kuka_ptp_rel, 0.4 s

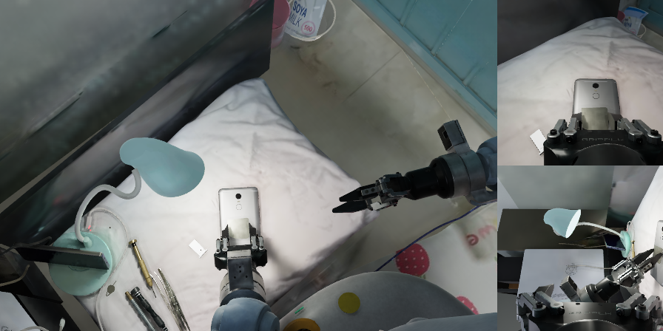R joints -49 42 -48 53 108 -14 -78, 267 -186 190, 41 91 0, 0 0 -100, 96. L joints 46 -71 43 -71 -41 12 -24, 363 -52 20, 54 -37 -76, -57 -82 0, 39. Camera 183 70 1352, 19 -15 -97, -63 -78 0

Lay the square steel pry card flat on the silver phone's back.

R: GRIP(95.0)
L: PTP_REL {A1 -0.01, A2 0.04, A3 -0.08, A4 -0.11, A5 0.00, A6 0.06, A7 0.00}
L: GRIP(31.9)
